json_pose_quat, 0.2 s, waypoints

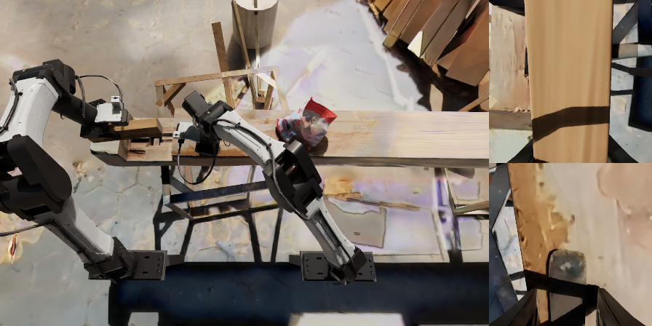R 363 100 15, 4 28 -96, 99 -11 1, 41. L 376 353 104, 2 -34 -94, -100 -10 2, 31. Camera 38 -22 812, 32 -1 -95, 1 -100 1
{"right": {"position": [0.363, 0.100, 0.015], "rotation": [0.092, -0.736, -0.662, -0.108], "gripper": 0.041}, "left": {"position": [0.376, 0.353, 0.104], "rotation": [0.121, 0.731, -0.660, 0.121], "gripper": 0.031}}

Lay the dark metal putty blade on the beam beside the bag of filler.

{"right": {"position": [0.363, 0.099, 0.005], "rotation": [0.094, -0.741, -0.656, -0.106], "gripper": 0.042}, "left": {"gripper": 0.000}}
